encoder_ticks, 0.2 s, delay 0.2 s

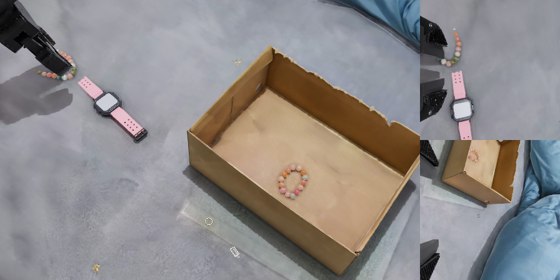R joints 20 -16 -18 -161 -50 81 -20, 373 -216 203, 80 15 -58, 18 -98 -1, 82. L joints -69 62 -73 -65 50 53 -34, 532 500 86, 32 -13 -94, -39 -92 0, 30. Camera 172 -36 840, 41 25 -88, 51 -86 0
2274,1865,1848,218,1482,2964,1815,82,1263,2748,1216,1304,2613,2650,1666,30

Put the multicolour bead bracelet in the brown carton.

2274,1865,1848,218,1482,2964,1815,82,1261,2738,1202,1347,2586,2622,1628,28
